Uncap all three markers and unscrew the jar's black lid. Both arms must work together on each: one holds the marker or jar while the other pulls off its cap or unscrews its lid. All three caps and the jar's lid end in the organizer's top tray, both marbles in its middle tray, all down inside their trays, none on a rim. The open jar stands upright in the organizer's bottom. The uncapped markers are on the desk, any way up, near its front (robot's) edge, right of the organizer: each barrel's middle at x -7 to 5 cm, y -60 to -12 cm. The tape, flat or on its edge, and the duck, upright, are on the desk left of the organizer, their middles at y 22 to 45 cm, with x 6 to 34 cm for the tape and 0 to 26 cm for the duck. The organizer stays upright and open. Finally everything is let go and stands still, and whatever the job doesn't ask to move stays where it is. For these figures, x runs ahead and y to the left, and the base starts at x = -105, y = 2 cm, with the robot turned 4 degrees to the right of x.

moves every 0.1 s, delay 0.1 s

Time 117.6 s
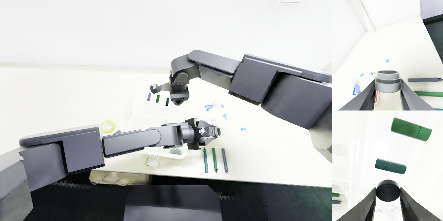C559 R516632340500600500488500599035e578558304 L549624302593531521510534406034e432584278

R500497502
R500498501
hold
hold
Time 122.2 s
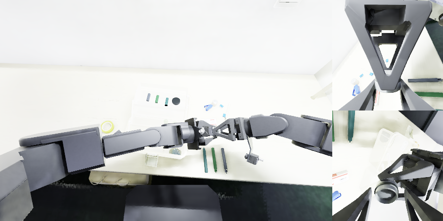C559 R540620301425565516434432468048e633550258 L542623302593531520509534406034e425583279

R499501500500500500475
R499500499500500500486
R500500499500500500487
R500500499500500500487
R500500499500500500487
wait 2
L500499500500500500521
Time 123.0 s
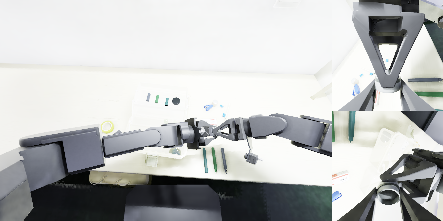C559 R540621301425564516434432468035e633551258 L541623302593531520509534406034e425583279

L500499500500500500521
L499499500500500500517
hold
hold
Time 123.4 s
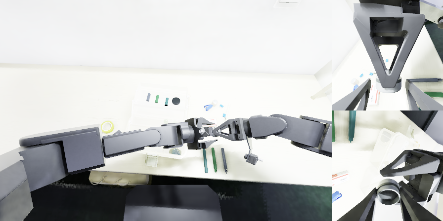C559 R540621301425564516434432468035e633551258 L542623302593531520509534406054e424583279

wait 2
L491496498
L482493496
R490501500498502498490 L459488495
R480503500496504495490 L437489496
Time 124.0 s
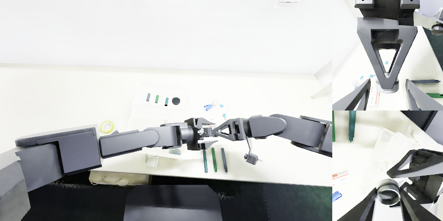C559 R541622301427566517433433469035e632552259 L539620300594529519508534406054e420582278

R450502496493505492490 L425491503
R428501493490507489490 L426493508
R410496494490507490490 L428495512e450468478
R409495496490507490490 L426495516e454466478
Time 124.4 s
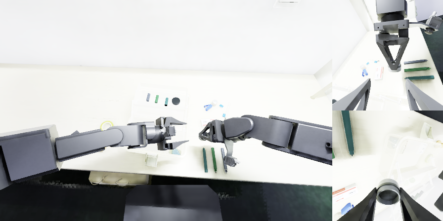C559 R527630301445582516416446490035e619563268 L512617300594529518508533406054e400571271

R417499497489508488490 L425496518501497502500
R424502502490510487490 L424500515500498503500
R444507509493509487490 L423499518500498503500
R460513509494506488490 L419501524501496504500
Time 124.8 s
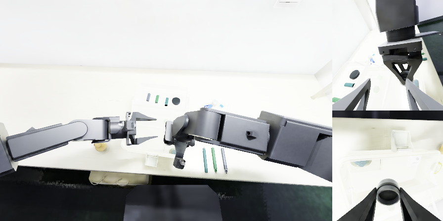C559 R496632297463593507408463509035e584580283 L487614303595527516507533406054e385559264

R483519510496504487490 L417503524501496504500
R492522511498503488490 L416505522500496505500
R495522508499502488490 L423504522501496505500e485478485
R495522507499501488490 L428503520501496505500e489483487
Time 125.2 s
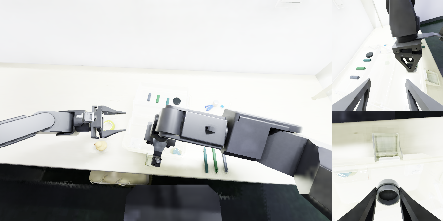C559 R495641297478598502403478514035e572583287 L467613308595527517508533406054e384548257

R494521509500500488490e469488513 L447502516500495503500
R496521511500500488490e469486513 L460507509499496504500
R499521512500500489490 L477505505499498503500
R500522511501501491490 L485505504500498503500
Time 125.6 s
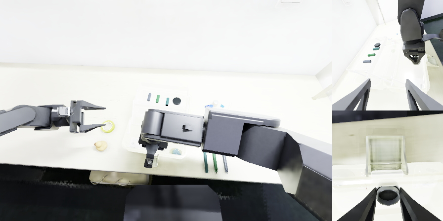C559 R492650297493600499401493515035e561581290 L452613312594528519509534406054e382544254

R502519508501501494490 L489502503500498503500
R503516507501501497490 L490502503500498502500
R503509505 L490501503
R503503504e498495504 L490501503
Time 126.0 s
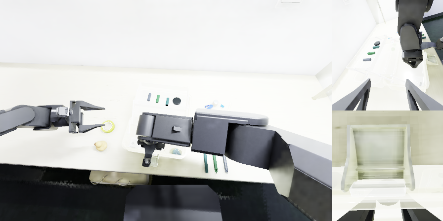C559 R492657299499600500401499515035e555581290 L451614312594528519509534406054e382544254

L491501503
R500498502 L494500502
R501497506 L498500501
R501497506
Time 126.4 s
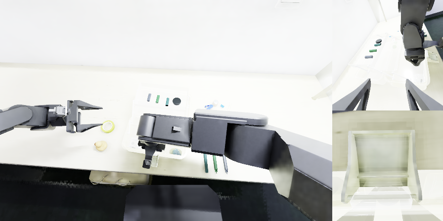C559 R492658298499600499401499516035e555581290 L449614312593529521510534406054e381543254

R501497505
R500498504
R500499502
hold
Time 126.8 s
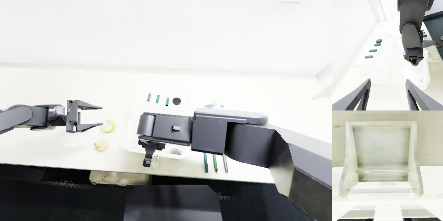C559 R492658299500600500401500515035e555580290 L448614312593530521510534406054e381543254

hold
hold
R500499500500500500516
R499499500500500500516
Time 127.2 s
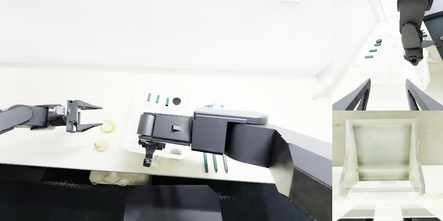C559 R492658300500600500401500516035e554580291 L448614312593530521510534406054e381543254

R498492501500500500513
R498485501
R497476502500499503500
R495469502501499506500
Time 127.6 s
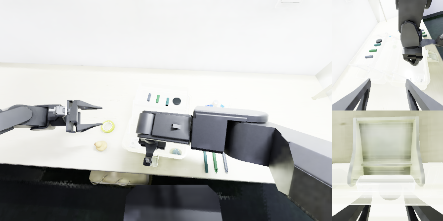C559 R492655300501600500401501516049e556579291 L448614313593530521510534406054e381543254

R504464501502500513500
R515463499503500519500
R523463495503501521500e570501494
R520464488502500521500e565499490
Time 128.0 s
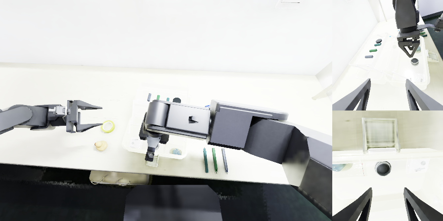C559 R493641302483598504403482515049e567578292 L448614313593530521510534406054e381543254

R512470491503498516500
R509477493502499512500
R505491491500500506500
R504498493
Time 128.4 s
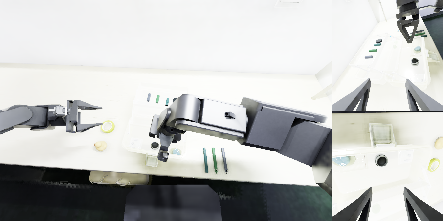C559 R490630301464593508408464514049e576576290 L441613314593530520509534406054e374543255

R503502493
R503502494
R503502494
R503502494
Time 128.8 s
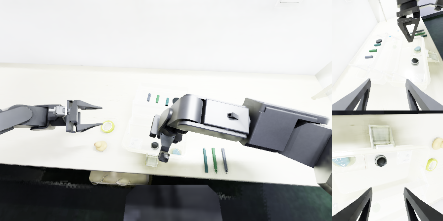C559 R490630300463593508408462514049e577577290 L441613314593530520509534406054e374543255

R503502496
R503500500
hold
hold
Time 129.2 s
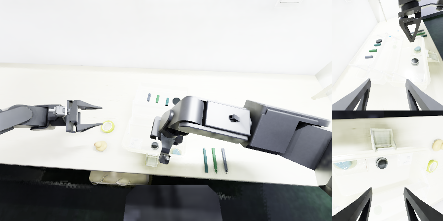C559 R491630299463593507409462515049e578577289 L441613314593530520509534406054e374543255

hold
hold
hold
hold
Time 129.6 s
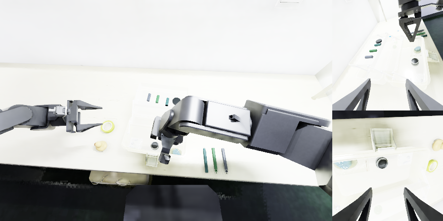C559 R491630299463593507409462515049e578577289 L441613314593530520509534406054e374543255

hold
hold
hold
hold
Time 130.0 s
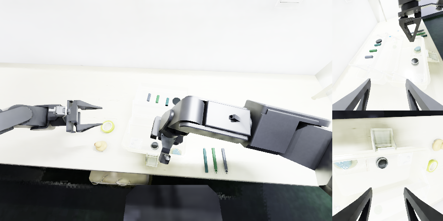C559 R491630299463593507409462515049e578577289 L441613314593530520509534406054e374543255

hold
hold
hold
hold
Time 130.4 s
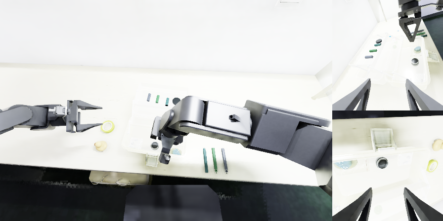C559 R491630299463593507409462515049e578577289 L441613314593530520509534406054e374543255

done
